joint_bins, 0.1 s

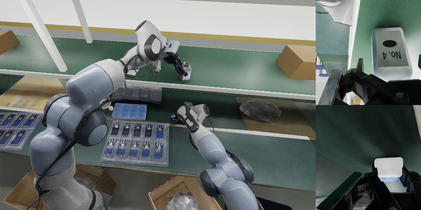R joints 38 78 -20 -43 69 137 -79, 742 111 11, 19 61 -77, -95 30 1, 38. L joints -16 21 2 -73 -38 120 60, 722 88 496, 31 -61 -73, 89 46 0, 88. Camera 3 9 987, 63 21 -75, 33 -94 2

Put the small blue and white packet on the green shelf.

128 128 128 128 127 128 129 0 128 127 128 127 127 128 128 254
